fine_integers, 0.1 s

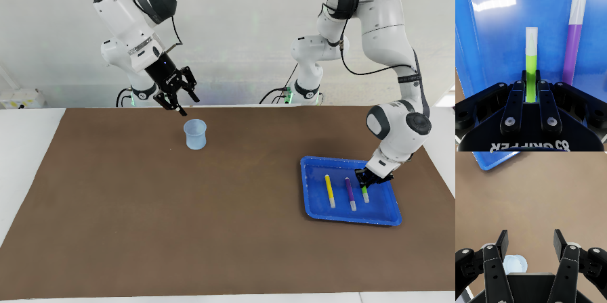R 471 -124 327, 24 51 -83, 82 -57 -11, 60. L 580 506 21, 0 0 -100, -11 -99 0, 14. Camera 1050 -31 878, -59 2 -80, 3 100 1
47093,-12387,32692,-24142,-12090,-6468,6021,58029,50577,2067,31364,-1774,-40,1446

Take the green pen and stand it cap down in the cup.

47114,-12377,32699,-24140,-12092,-6468,5968,58616,50590,2190,31356,-1911,-41,19
